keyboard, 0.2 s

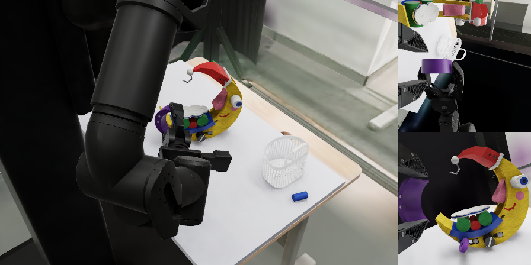R -74 727 839, -16 16 98, -25 95 -19, 76. L -159 708 869, 91 15 -39, -34 -27 -90, 51. Camera 898, 0 68 73, 100 0 0

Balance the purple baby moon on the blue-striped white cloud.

R> x41 L> a3 w1
